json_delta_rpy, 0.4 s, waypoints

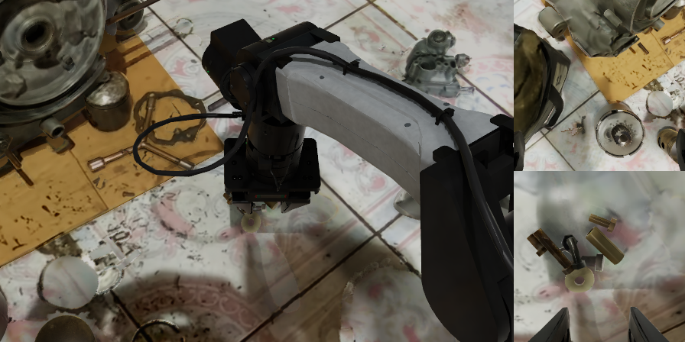R 343 -79 54, -2 -2 -100, -1 -100 2, 38. L 275 316 300, 44 -4 -90, -2 -100 3, 98. Camera -9 -5 714, 51 -8 -85, -4 -100 7

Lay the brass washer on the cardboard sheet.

{"right": {"position": {"x": -6.1, "y": 15.3, "z": -43.0}, "rotation": {"roll": 0.5, "pitch": -0.9, "yaw": 0.0}}}
